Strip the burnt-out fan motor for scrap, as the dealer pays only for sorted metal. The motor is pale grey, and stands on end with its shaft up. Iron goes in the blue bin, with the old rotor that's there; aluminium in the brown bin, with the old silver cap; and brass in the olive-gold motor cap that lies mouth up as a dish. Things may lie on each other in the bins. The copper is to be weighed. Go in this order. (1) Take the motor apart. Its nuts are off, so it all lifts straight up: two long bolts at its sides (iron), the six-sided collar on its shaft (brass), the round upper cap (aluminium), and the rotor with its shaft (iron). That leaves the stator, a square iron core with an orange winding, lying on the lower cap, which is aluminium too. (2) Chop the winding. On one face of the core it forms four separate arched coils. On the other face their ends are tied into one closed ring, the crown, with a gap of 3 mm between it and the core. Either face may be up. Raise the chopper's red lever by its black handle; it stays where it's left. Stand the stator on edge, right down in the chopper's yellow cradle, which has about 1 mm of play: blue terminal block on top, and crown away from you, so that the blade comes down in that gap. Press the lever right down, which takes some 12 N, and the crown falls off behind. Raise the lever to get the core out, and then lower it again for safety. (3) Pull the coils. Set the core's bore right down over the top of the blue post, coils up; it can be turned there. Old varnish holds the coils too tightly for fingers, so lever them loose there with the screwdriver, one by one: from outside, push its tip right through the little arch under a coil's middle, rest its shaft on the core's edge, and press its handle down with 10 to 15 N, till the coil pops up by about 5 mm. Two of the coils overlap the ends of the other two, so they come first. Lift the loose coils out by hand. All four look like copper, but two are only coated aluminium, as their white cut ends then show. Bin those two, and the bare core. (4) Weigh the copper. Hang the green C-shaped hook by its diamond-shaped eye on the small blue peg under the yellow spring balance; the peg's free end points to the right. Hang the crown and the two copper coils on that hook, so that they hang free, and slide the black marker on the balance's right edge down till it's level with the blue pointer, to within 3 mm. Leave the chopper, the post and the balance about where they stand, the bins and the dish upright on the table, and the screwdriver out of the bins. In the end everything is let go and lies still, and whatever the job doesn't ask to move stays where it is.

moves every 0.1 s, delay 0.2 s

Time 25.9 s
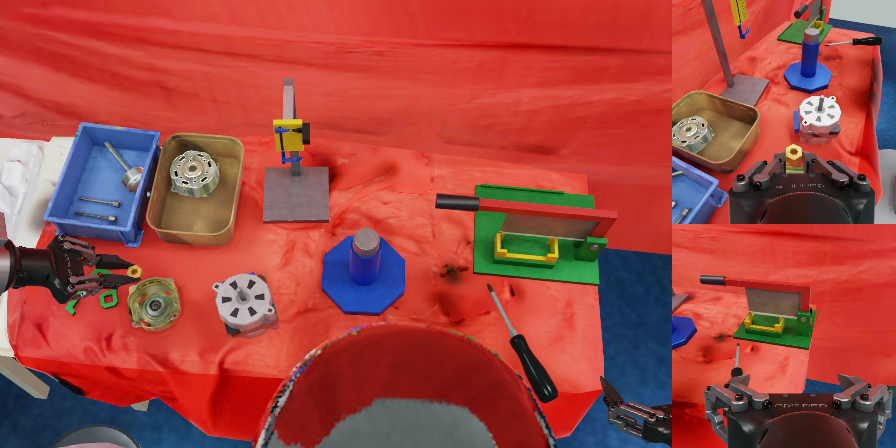C562 R600742323488557581599503513102e575701180 L432745359571566524530502405020e368672256

L498531500
L498531500
L498532500
L498531500
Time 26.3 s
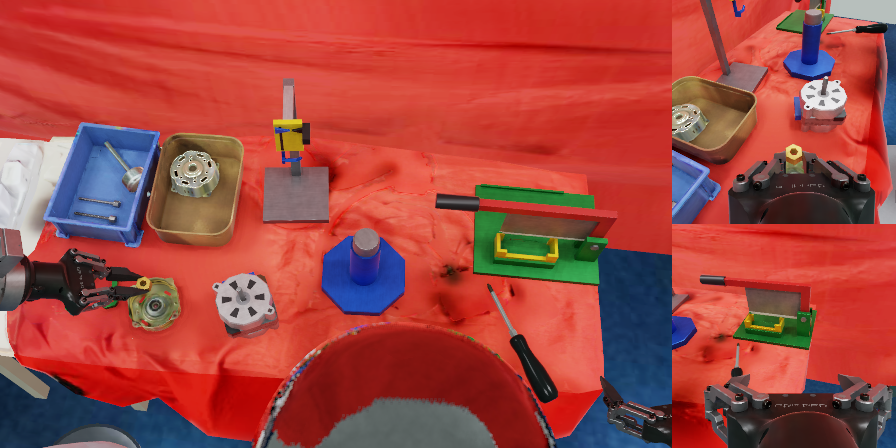C562 R600742323488557581599503513102e575701180 L432757359571566524530501405020e367671260

L497531499
L497525500
L498519500
L498509501500500500514
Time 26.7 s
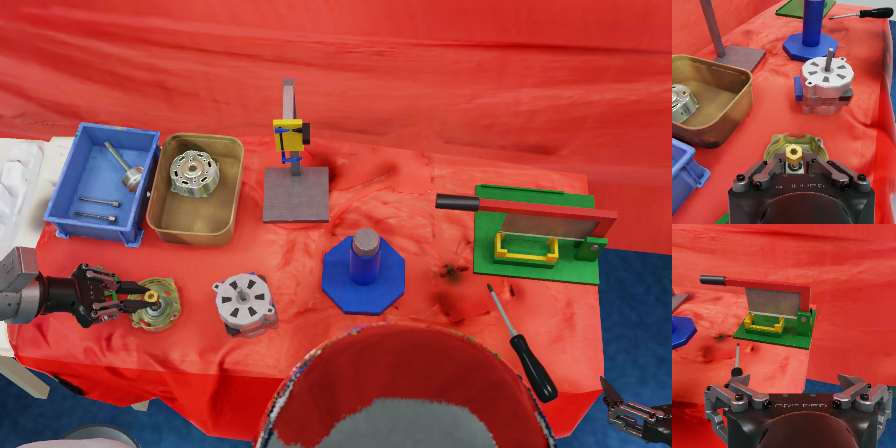C562 R600742323488557581599503513102e575701180 L432769359571566523530501405020e367670265

L499504500500500500513
L499500501500500500510
hold
hold
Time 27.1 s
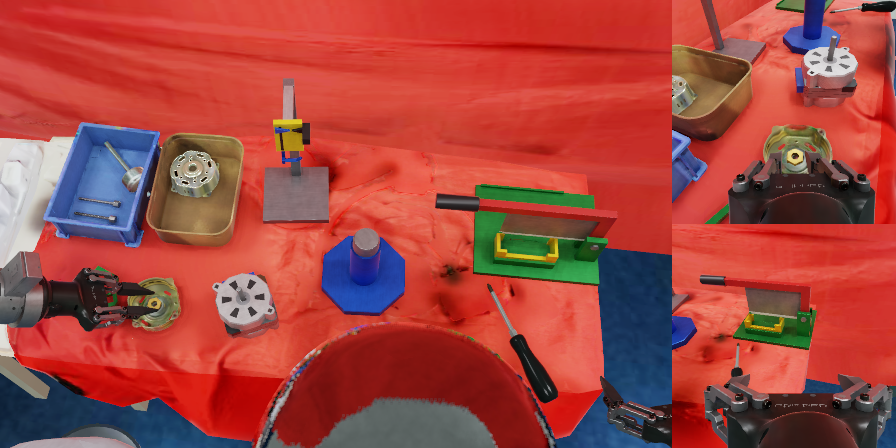C562 R600742323488557581599503513102e575701180 L432771359571566523530501405031e367672266

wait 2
L499489499
L499476499
L501460500500501501540
L503450498500501500540
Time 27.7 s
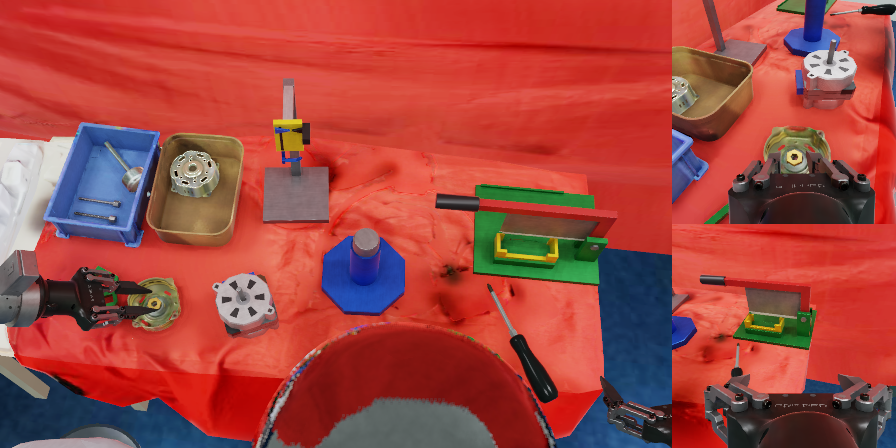C562 R600742323488557581599503513102e575701180 L431767360571566524531501405031e367670265

L503467500501501500540
L502490499501500500540
L501501498500500500529
L501501498500500500516
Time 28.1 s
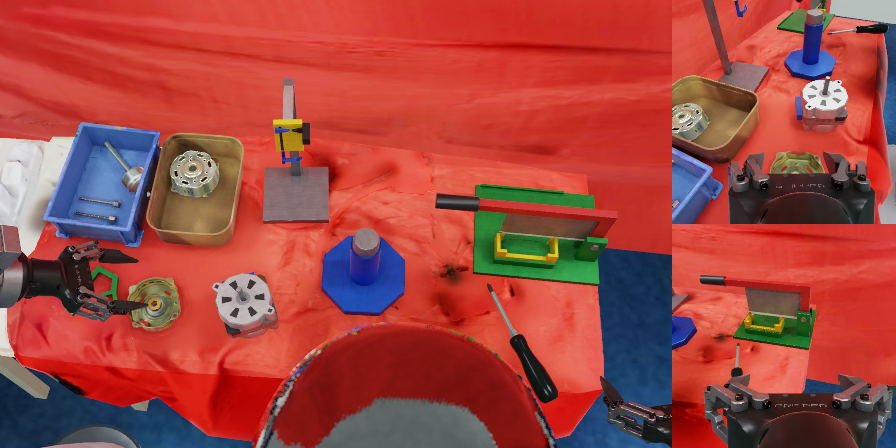C562 R600742323488557581599503513102e575701180 L431754360571567523530501405086e366668260

hold
hold
hold
hold
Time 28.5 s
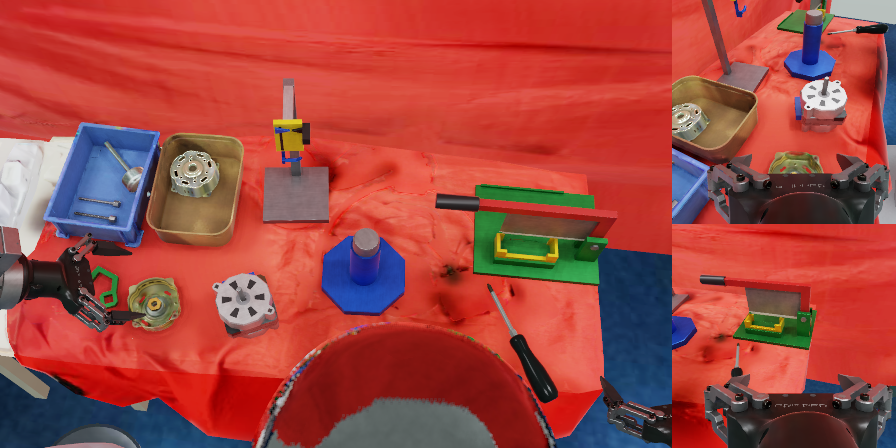C562 R600742323488557581599503513102e575701180 L432754359571567523530501405101e366667261

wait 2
L508499502e499497506
L528496507500502499500e498491517
L552492509500504499500e497483532
L564490506501504500500e498474539
L564493495499503503500e500465541
L552500483497501506500e503459539
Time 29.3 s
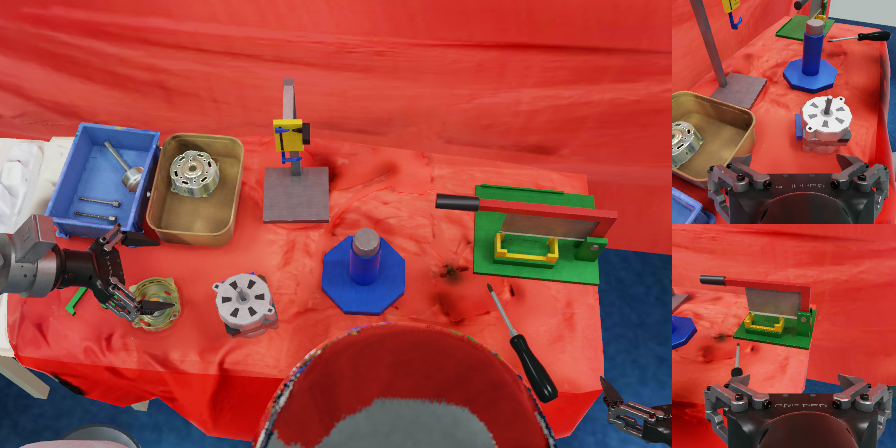C562 R600742323488557581599503513102e575701180 L449752364571566523529502404101e366662270

L535504477497500508500e506455533
L519508473496498509500e508455528
L506506479497497508500e510449527
L499505486498497507500e511444530
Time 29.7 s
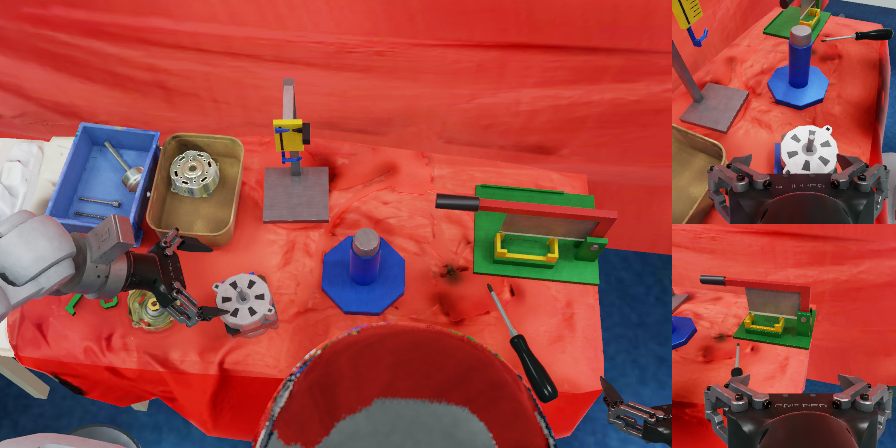C562 R600742323488557581599503513102e575701180 L463753357563574521530501405102e366652279

L498503490498498505500e511444532
L499501494e511445533
L501499498e512446534
Le512447535
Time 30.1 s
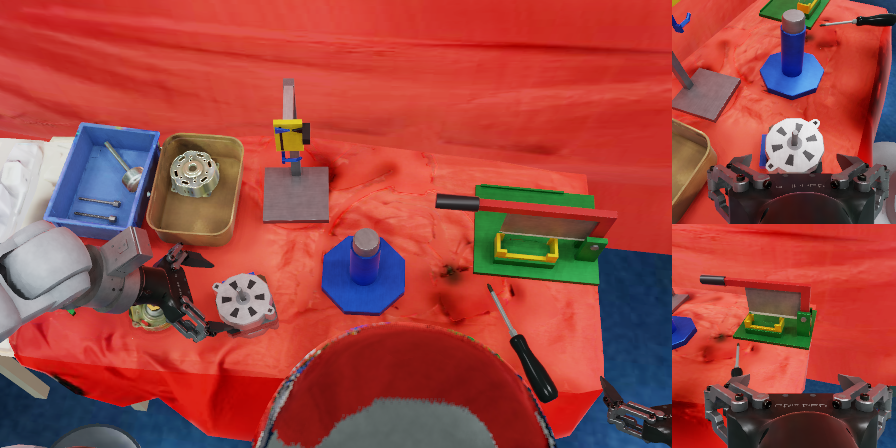C562 R600742323488557581599503513102e575701180 L463754354558579521533500406102e366652278

Le512447535
L506508501
L511516503
L512518502
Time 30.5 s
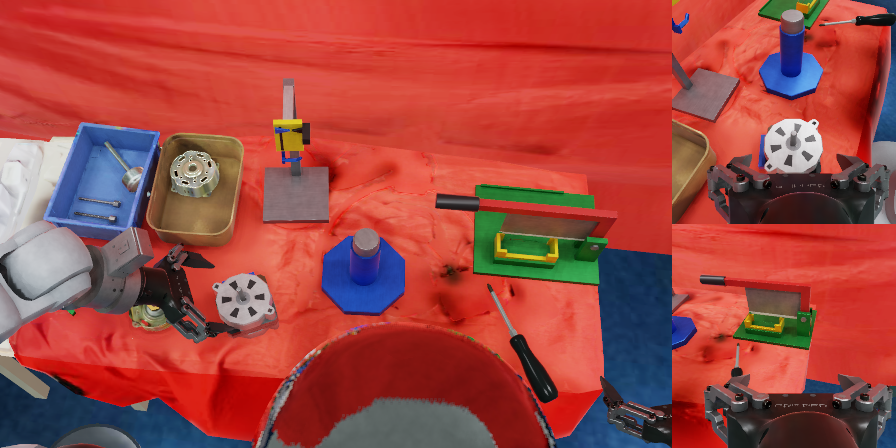C562 R600742323488557581599503513102e575701180 L464755354558579521533501406102e366652280

L509516503
L508514503
L507512503
L504507502500500500460
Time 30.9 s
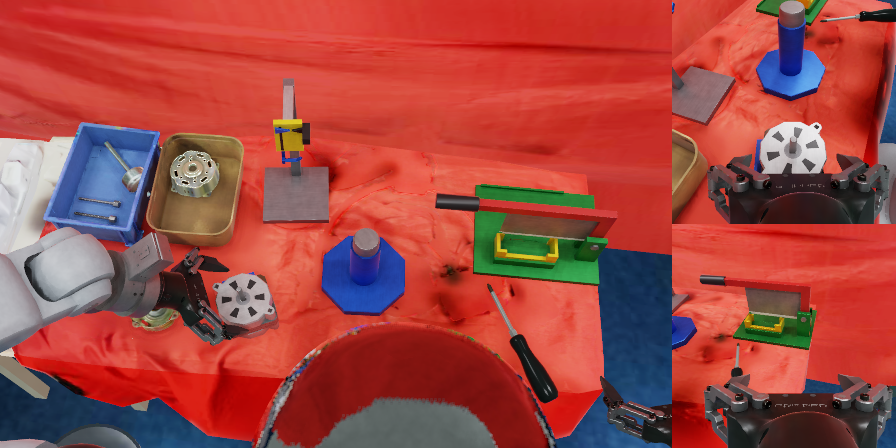C562 R600742323488557581599503513102e575701180 L468762355558579521533500406102e367654286

L501502501500500500460e502496506
L499501500500500500460e501495504
L499501501500501500460
L500501501500500500460
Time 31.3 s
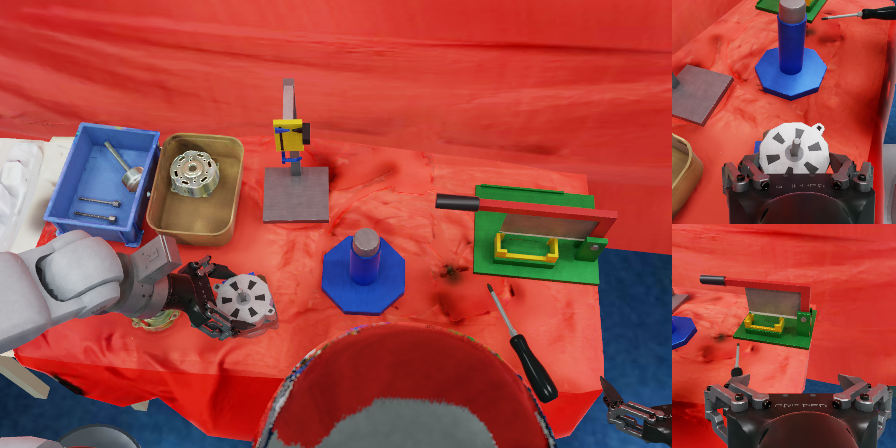C562 R600742323488557581599503513102e575701180 L469763355558579521533500406082e368654290

L500500501500500500460
L500489500
L499478500
L501460501
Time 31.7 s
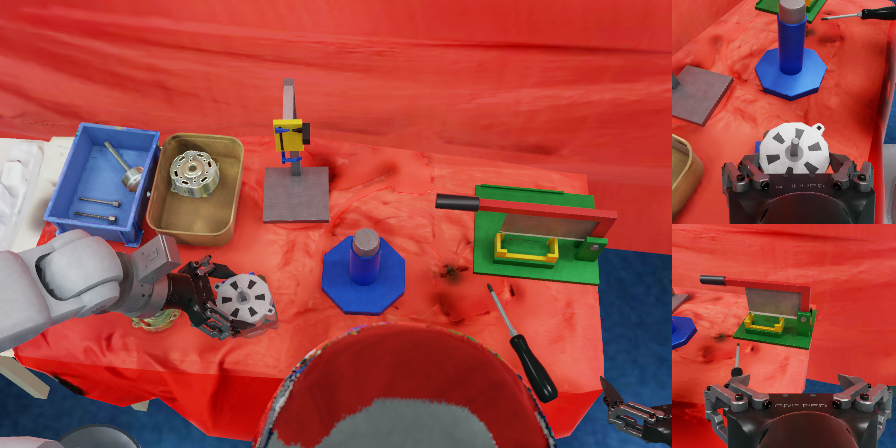C562 R600742323488557581599503513102e575701180 L469762355558579520533500405082e368653288

L502447501
L504440503
L504440502
L504464502
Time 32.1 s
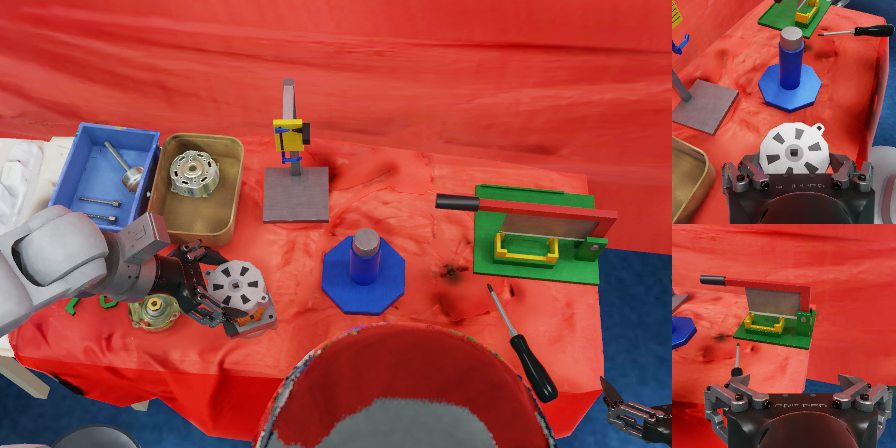C562 R600742323488557581599503513102e575701180 L468744355558579520533499406082e366652280

L504488502
hold
hold
hold
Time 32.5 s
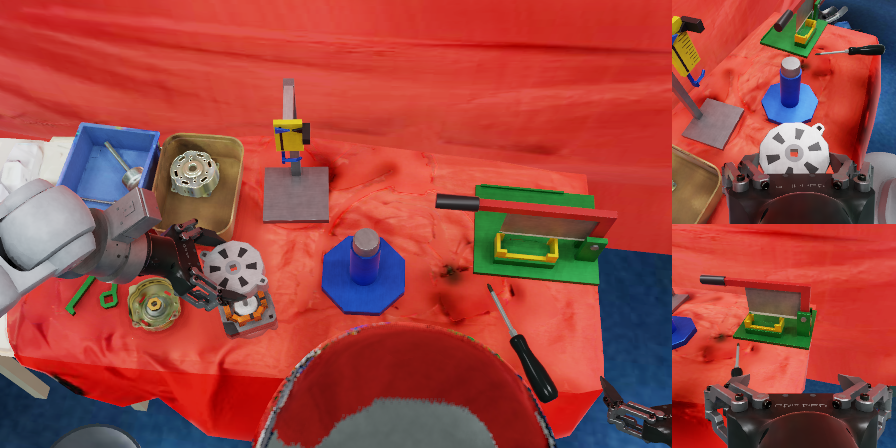C562 R600742323488557581599503513102e575701180 L469735355558579520533500405082e366652277

L501500503500499500490e500500503
L504502512499496499490e502499510
L505506523498492497490e503498520
L502512533496488497490e506496527
L497518541495485499490e508493534
L490522548495482502490e511489538
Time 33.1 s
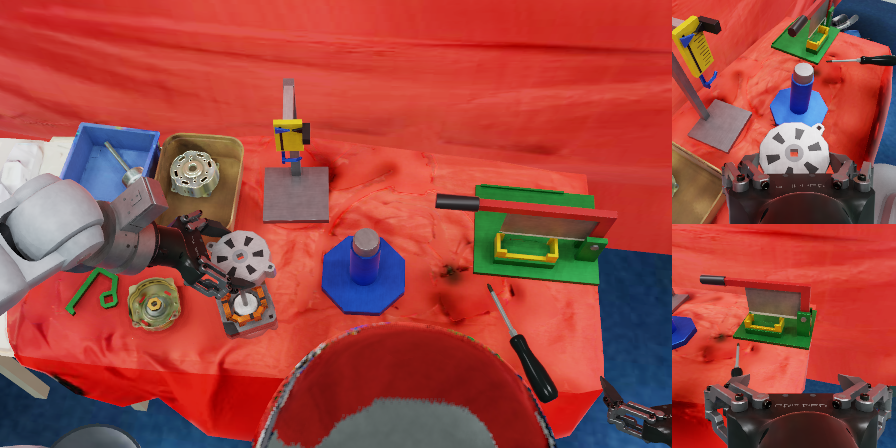C562 R600742323488557581599503513102e575701180 L471737363559577524543495410082e367651284

L480525552495480504490e513487538
L471526551496480506490e515485536
L463524550497480508490e516483533
L459520545497481510490e516482530
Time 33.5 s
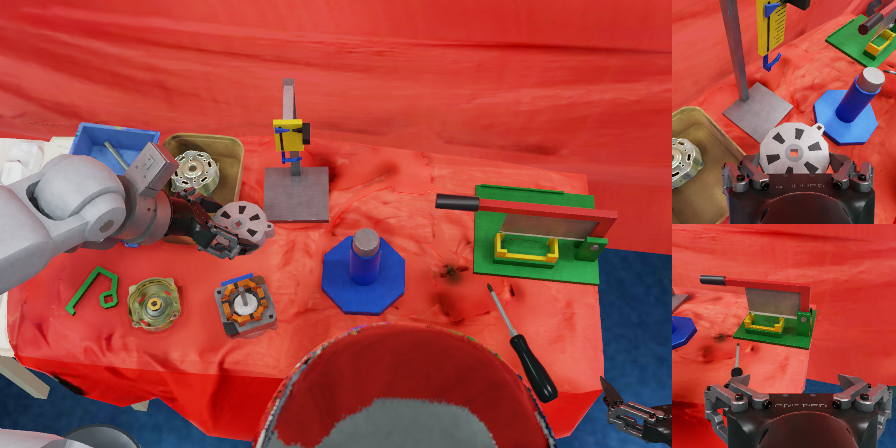C562 R600742323488557581599503513102e575701180 L465747383548582533567491426082e372646298

L460515539499484510490e515484524
L466509530500488508490e512487517
L477504518500492505490e507492510
L490500509500497502490e503496504
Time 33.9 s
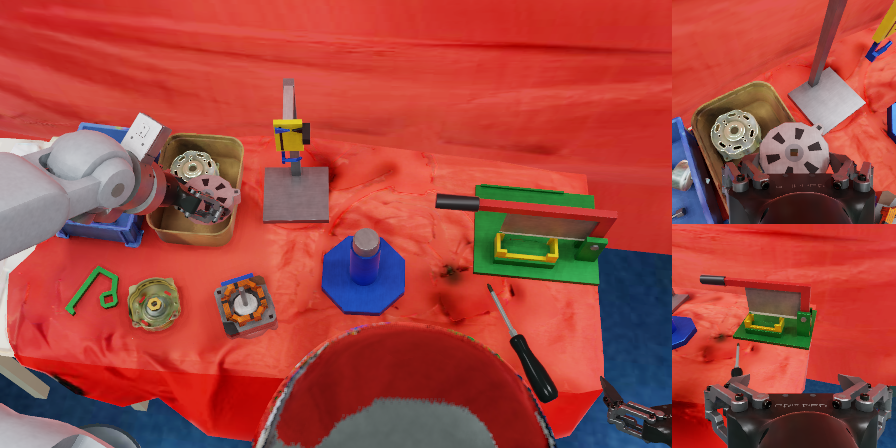C562 R600742323488557581599503513102e575701180 L450754397528588539583498444082e377641308

L498499503
L499499502
L499499502
L499499502
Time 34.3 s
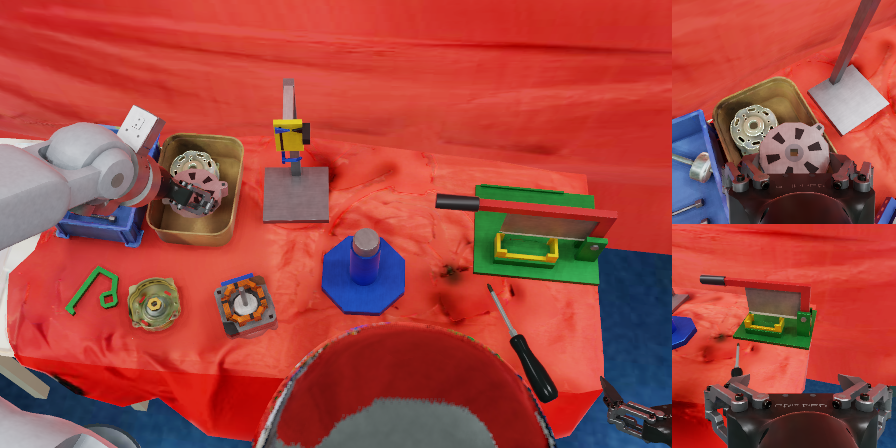C562 R600742323488557581599503513102e575701180 L448755399526588539584499446082e379639310

L499499502
L500499502
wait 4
L500513501
L499526501
L497535497
L497535498
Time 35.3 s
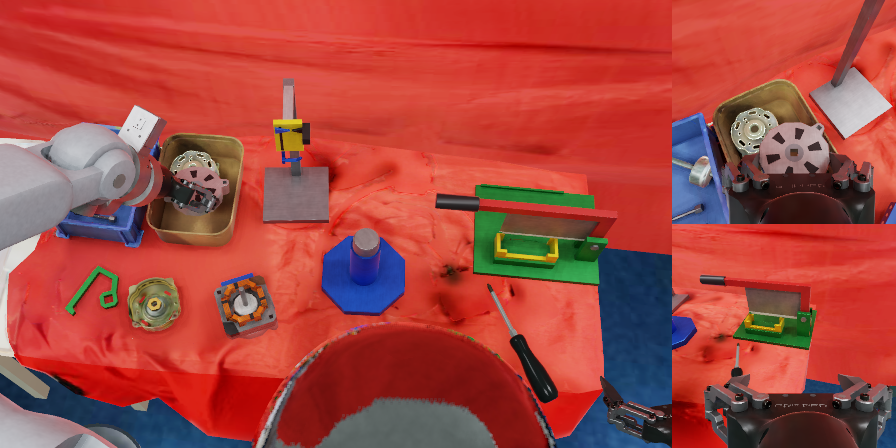C562 R600742323488557581599503513102e575701180 L448759400526588540584499446082e380640313

L499529498e512502516
L498523498e510501513
L498512499500500501514
L498505499500499500511
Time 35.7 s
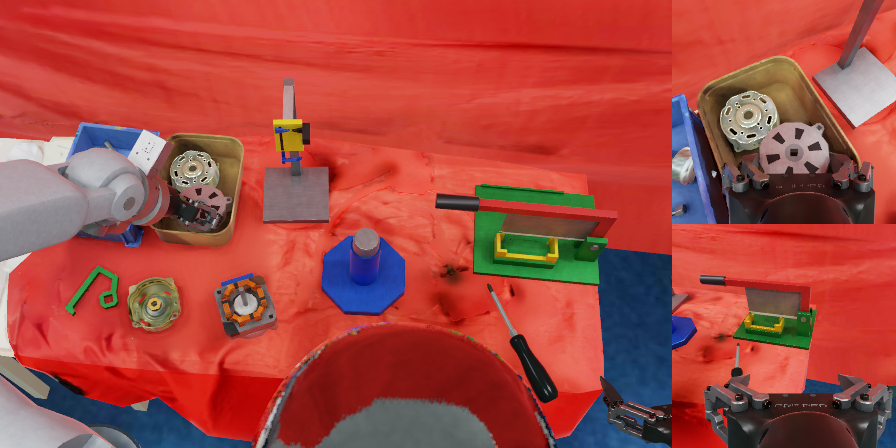C562 R600742323488557581599503513102e575701180 L448770400526588540584500446082e384642318

L500501499500500500509
L499502497
L499502497
L499502497
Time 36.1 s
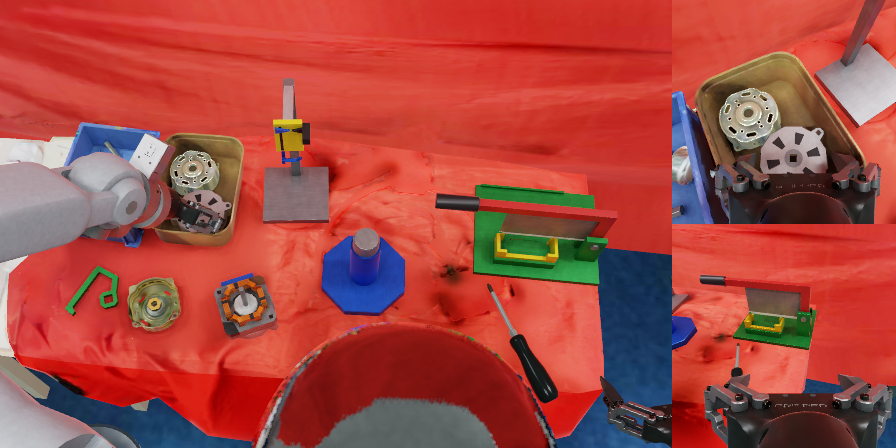C562 R600742323488557581599503513102e575701180 L448771400526588540584500446092e384642319

L499502497
L499494497
L500487498
L502473500500500500490
L501465500500500500490
L502459501501500499460
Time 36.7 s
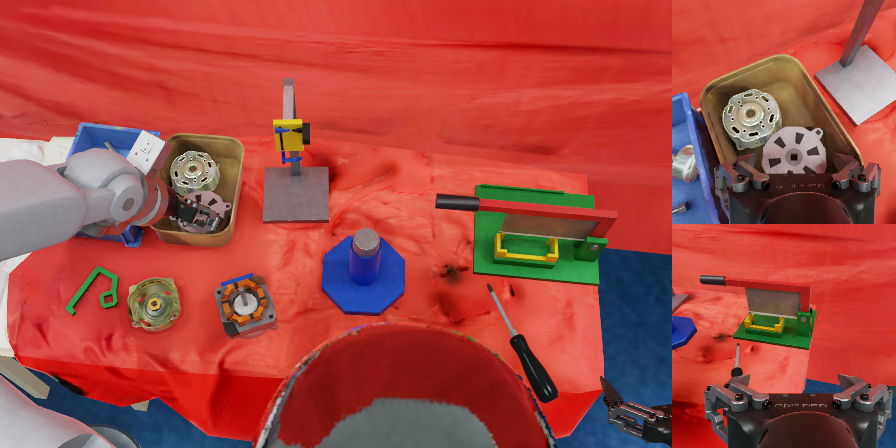C562 R600742323488557581599503513102e575701180 L447766399525588539584500446089e382640316

L503459500500500499460
L503475500500500499460e499485494
L503491501501500499476e503489501
L499502498500500501488
